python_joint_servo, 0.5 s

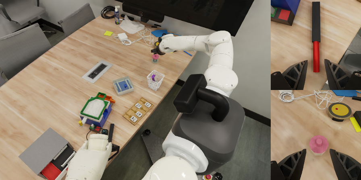R joints -2 -10 -24 -75 124 17 -34, 457 -634 127, 46 -43 -77, -67 -74 1, 41. L joints -5 -31 40 -119 -78 37 7, 332 135 57, 18 -29 -94, -87 -50 -2, 31. Camera 31 322 956, 34 -52 -78, -83 -56 1
right.servo_j([-0.031, -0.172, -0.419, -1.308, 2.167, 0.300, -0.592])
right.gripper.move(0.041)
left.servo_j([-0.090, -0.546, 0.704, -2.084, -1.364, 0.654, 0.120])
left.gripper.move(0.031)

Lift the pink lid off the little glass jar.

right.servo_j([-0.040, -0.172, -0.419, -1.303, 2.178, 0.268, -0.595])
right.gripper.move(0.042)
left.gripper.move(0.032)
